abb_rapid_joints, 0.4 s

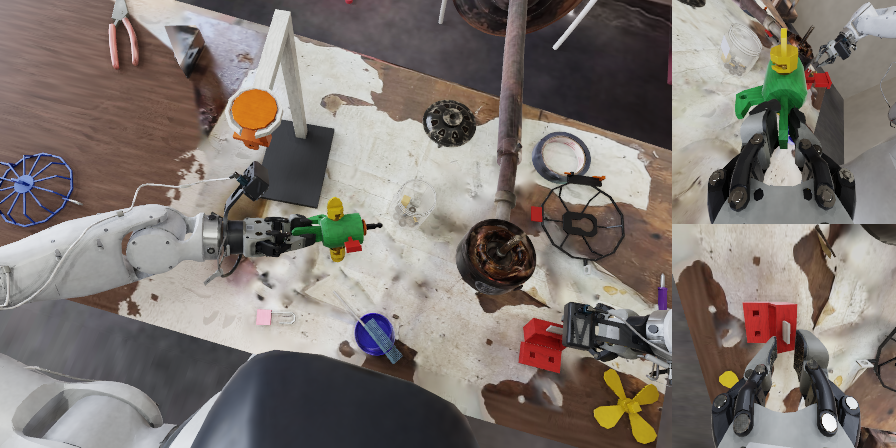R joints -101 56 65 -98 -57 -48 -43, 319 -415 101, -4 38 -92, 100 2 -3, 20. L joints 133 15 -118 -128 -29 -25 -2, 349 93 183, 32 -92 -22, -63 -38 67, 9. Camera 203 4 833, 27 7 -96, 26 -97 0
T_ROB_R: MoveAbsJ [-101.2,56.2,65.2,-98.5,-56.8,-48.2,-43.2], vmax, fine, tool0;
T_ROB_R: g_MoveTo 19.5;
T_ROB_L: MoveAbsJ [132.6,15.2,-117.6,-127.8,-29.1,-25.4,-2.5], vmax, fine, tool0;
T_ROB_L: g_MoveTo 8.7;

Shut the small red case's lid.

T_ROB_R: MoveAbsJ [-104.0,61.0,62.2,-98.6,-54.9,-43.9,-47.2], vmax, fine, tool0;
T_ROB_R: g_MoveTo 20.0;
T_ROB_L: MoveAbsJ [132.6,11.4,-117.9,-124.3,-8.8,-30.5,3.5], vmax, fine, tool0;
T_ROB_L: g_MoveTo 0.0;
